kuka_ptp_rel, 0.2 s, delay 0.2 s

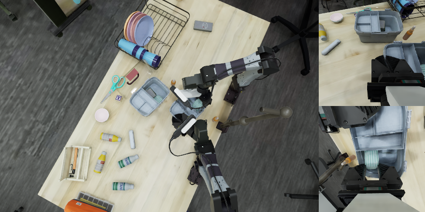R joints 36 83 58 -65 -20 -27, 156 -57 87, -19 28 -94, 86 -41 -30, 38. L joints -53 51 14 1 -29 -19, 241 81 92, 82 -27 -51, -32 -95 -1, 4. Camera 239 257 1244, 9 -16 -98, -90 -45 -1

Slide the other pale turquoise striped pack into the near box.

R: PTP_REL {A1 -0.74, A2 0.88, A3 -1.93, A4 2.88, A5 -1.91, A6 0.47}
R: GRIP(0.0)
L: GRIP(0.0)
